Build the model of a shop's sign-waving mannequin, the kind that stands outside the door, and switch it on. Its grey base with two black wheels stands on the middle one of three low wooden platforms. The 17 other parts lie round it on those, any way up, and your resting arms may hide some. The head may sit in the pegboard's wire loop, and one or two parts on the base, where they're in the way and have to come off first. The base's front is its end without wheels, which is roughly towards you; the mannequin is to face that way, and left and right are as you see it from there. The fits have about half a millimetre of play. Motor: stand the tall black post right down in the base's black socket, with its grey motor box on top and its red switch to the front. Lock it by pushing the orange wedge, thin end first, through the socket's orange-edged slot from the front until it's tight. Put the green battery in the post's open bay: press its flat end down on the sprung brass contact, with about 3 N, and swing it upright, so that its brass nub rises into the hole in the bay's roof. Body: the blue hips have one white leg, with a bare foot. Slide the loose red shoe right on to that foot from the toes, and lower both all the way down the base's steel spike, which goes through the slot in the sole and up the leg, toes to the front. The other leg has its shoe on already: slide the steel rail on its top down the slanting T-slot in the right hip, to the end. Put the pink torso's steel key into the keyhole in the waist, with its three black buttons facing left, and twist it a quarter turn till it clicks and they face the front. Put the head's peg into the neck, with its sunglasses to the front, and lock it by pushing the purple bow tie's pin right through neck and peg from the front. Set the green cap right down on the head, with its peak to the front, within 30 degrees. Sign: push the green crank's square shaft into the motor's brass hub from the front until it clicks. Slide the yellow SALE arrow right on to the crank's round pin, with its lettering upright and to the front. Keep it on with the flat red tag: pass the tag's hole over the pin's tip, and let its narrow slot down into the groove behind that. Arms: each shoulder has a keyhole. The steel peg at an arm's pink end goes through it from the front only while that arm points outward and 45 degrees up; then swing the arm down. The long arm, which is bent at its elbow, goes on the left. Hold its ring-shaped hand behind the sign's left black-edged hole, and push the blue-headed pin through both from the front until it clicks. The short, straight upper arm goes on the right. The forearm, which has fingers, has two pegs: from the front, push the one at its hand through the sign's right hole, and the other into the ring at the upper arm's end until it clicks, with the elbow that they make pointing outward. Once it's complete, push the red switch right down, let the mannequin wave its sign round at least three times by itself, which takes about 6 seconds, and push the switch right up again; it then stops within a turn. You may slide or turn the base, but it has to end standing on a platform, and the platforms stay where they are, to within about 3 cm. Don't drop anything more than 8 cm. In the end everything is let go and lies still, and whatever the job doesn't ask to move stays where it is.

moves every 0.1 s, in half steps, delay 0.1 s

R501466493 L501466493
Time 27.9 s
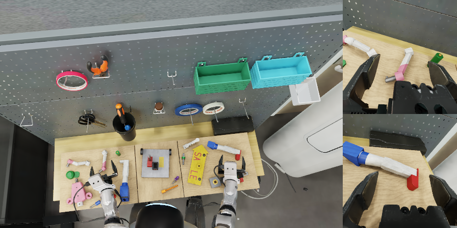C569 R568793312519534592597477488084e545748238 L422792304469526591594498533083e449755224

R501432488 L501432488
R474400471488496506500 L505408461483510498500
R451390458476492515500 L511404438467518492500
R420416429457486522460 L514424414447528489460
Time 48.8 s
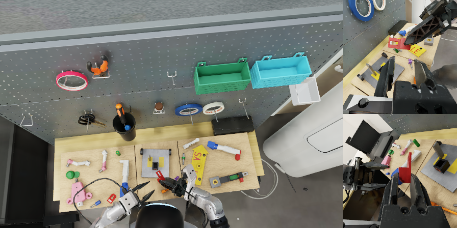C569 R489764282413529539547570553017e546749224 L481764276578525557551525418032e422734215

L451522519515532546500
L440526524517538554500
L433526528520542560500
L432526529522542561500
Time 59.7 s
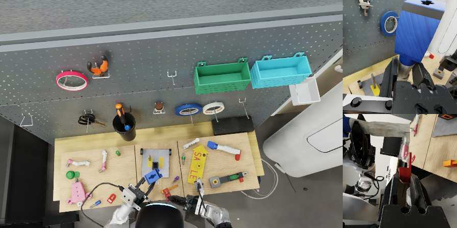C569 R496778267405511528515598515017e548747219 L485754286561500579579500439024e432742212

L512492489
L509492491
L509492491
L509492491
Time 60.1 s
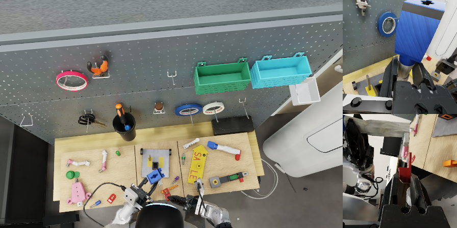C569 R496778267405511528515598515017e548747219 L486754286561500579579499439024e433743212

L509492491
L509492491
L509492491
L508492494
L507494492
L505494493
L506494495
L506494495
L506494495
L505494493
L503494494
L503494494
L503494494
L505496493
L505496493
L505496493
L503494494
L503496494
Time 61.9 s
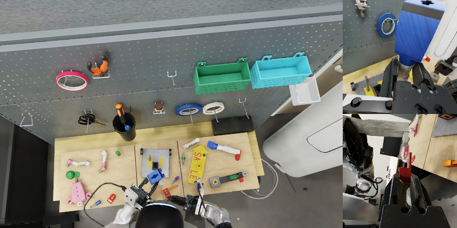C569 R496778267405511528515598515017e548747219 L486753285561500579579498439024e433743212

L504494495
L504496495
L504496495
L503496496
L503496496
L503496496
L503496496
L503496496
L503496496
L503498496
L504498498
L504498498
hold
R494498510
R489496522
R485498528
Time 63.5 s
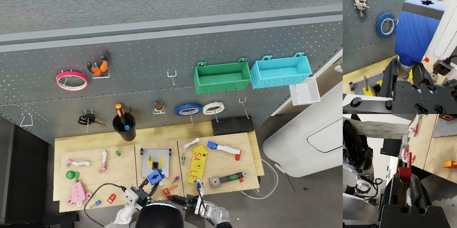C569 R495777269404510528515598516017e548748220 L487753285561499579579497439024e433743211

R486500525
R490500519
R493500513
R495500512502500499490
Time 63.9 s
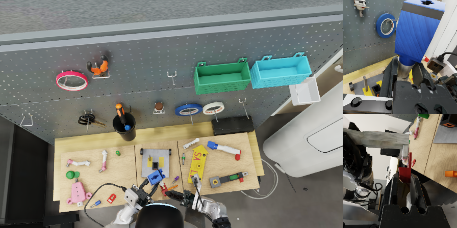C569 R493777272404510528515598516017e546749223 L487753285561499579579498439024e433743211

R494500514
R492500515
R490500516
R492500511
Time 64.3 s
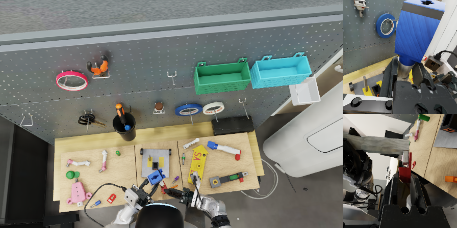C569 R492777274404510528515597517017e546749225 L487753285561499579579498439024e433743211

R497502506
hold
hold
hold
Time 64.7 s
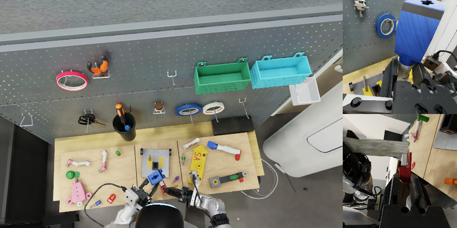C569 R492777275404511528516597516017e545750226 L487753285561499579579498439024e433743211

hold
hold
R501498502502502499490
hold
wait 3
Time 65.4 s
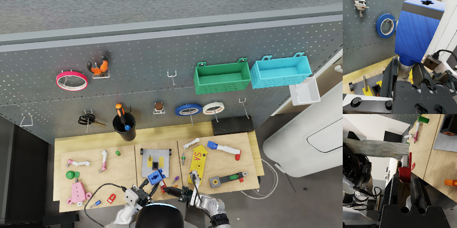C569 R492777275405511528516597517017e545750226 L487753285561499579579498439024e433743211

hold
R497500504502502499490
R497500506
R494500510
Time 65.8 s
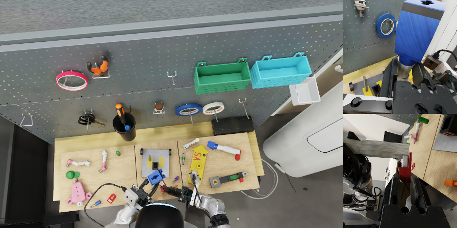C569 R491776276405510529516597517017e545750226 L487753285561499579579498439024e433743211

R495500512
R497502508
hold
hold
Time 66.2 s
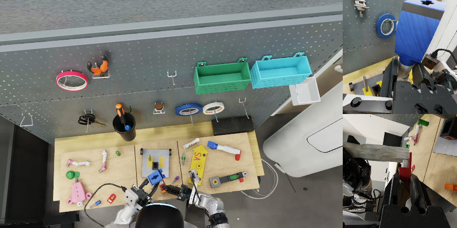C569 R491776277405510529516597518017e544750227 L487753285561499579579498439024e433743211

hold
R497502506
R495500512
R496500509
R496500509
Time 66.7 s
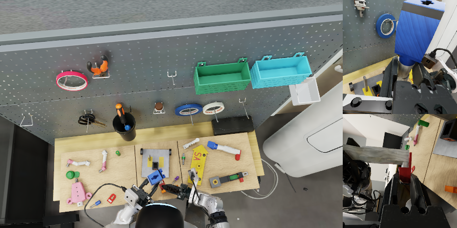C569 R490776278405510529516597518017e544750228 L487753285561499579579498439024e433743211

R493500513501500502490
R494500510
R497500504
hold
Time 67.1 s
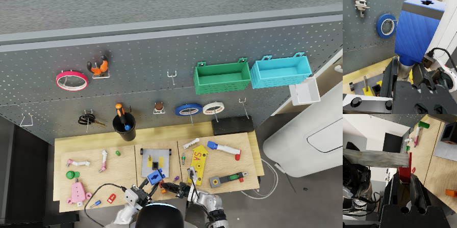C569 R489776279405510529515597517017e543750229 L487753285561499579579498439024e433743211

hold
R500500500500500500514
R500500500500500500512
R510500497500500500510
R519498493
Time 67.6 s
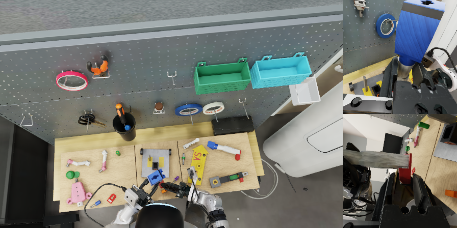C569 R490776280405510529515597517028e544750229 L487753285561499579579498439024e433743211

R519498493
R517494494
R515494494
R517494494
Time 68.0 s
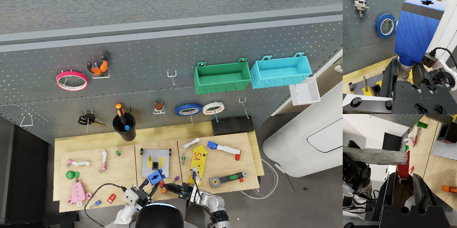C569 R493776279405511529516597518028e545750228 L487753285561499579579498439024e433743211

R517494494
R517494494
R517494494
R512494496
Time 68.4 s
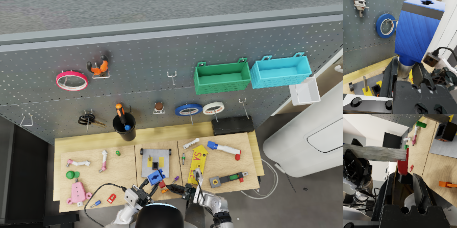C569 R496776278405510529516597518028e547749228 L487753285561499579579498439024e433743211

R506494499
R502496499
R502496499
R502496499
R502496499
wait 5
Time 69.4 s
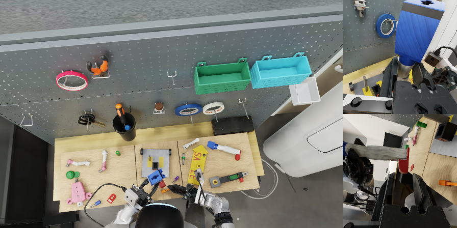C569 R496776277405510529516597518028e548749227 L487753285561499579579498439024e433743211

hold
hold
R505500513515498494500 L492496524498514505490
R508502528531496486500 L484492547494528510490
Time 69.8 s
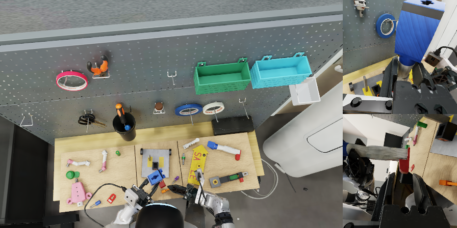C569 R497775278405508530515597519028e548749228 L487753285563500578578499437024e431743215

R514506545552494473500 L473488575489544514490
R518506552560492469500 L466486587487550514490
R514506553566494466500 L466508599485548519490
R507508553566496466500 L466528603486544521490
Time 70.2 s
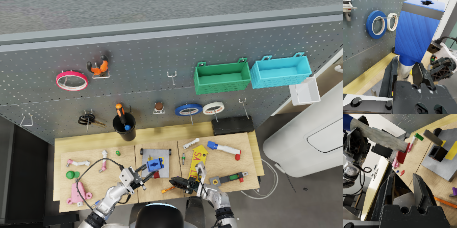C569 R499774286405513530527583549028e548748232 L484751299583511554554504416024e424741233

R493512547565504464500 L473536586488534520490
R479514542567510463500 L476540567489524517490
R472514542566514462500 L483526536492512511490
R469512541566514462500 L486510521498504505490
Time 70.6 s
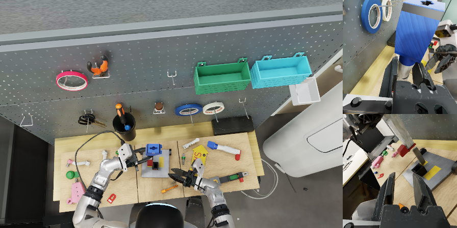C569 R496776294410518541544553573028e545749234 L482757310590522537537502407024e425740249

R468514539565516460500 L489496510
R467512537566514462500 L491486514506498499490
R473508530555510467500 L492484515506496499490
R476506524544508473500 L492484515506496499490
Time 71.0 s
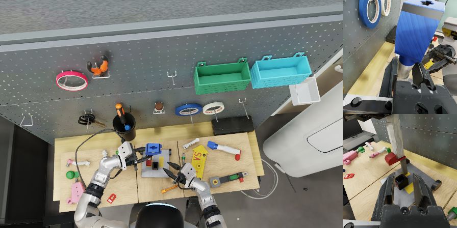C569 R492778300419519556559514580028e540751234 L481759310591524535536502407024e426740250

R483504511528502484500 L492484515504496500490
R488500504513500491500 L492484515
R494498501506498495500 L494486514
R491498500 L492484515506498499490
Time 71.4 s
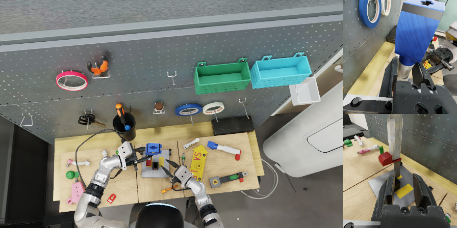C569 R491778302422518560561502579028e538751235 L481759310590524535536501407024e426740250

R493500499 L494484514506498499490
R493500499 L494484514506498499490
R493498499 L494484514506496499490
R493498499 L494482514506496499490
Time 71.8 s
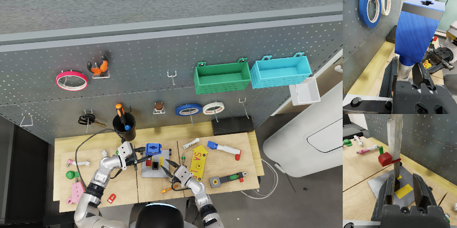C569 R491778302422518560561502579028e538751235 L481759310590524535536502407024e426740250

R493498499 L494482514505496497490
R493498499 L493484513
R493500499 L491484514
R493500499 L492484515
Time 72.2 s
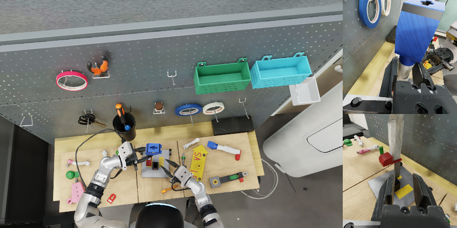C569 R490778301422519560561501579028e538751235 L482759309590524535536502407024e426740250

R496498500 L492484515
L492484515
L492482515506498499490
L492482515
L492484515
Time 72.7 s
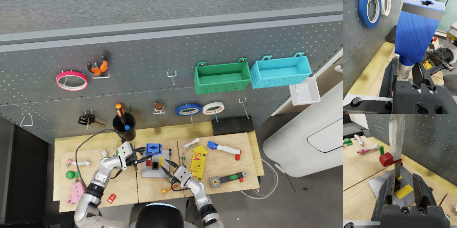C569 R490778301422519559561501580028e538751235 L482759309591524535536502407024e426740250

L492484515504496500490
L492482515506496499490
L492482515506496499490
L492482515506496499490
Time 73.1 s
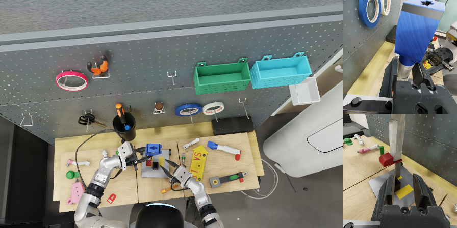C569 R490778301422519559560500580028e538751235 L482759309590524535536502407024e426740250

L492482515506496499490
L492482515506498499490
L492484515
L492484515
L492484515506496499490
L492482515506496499490
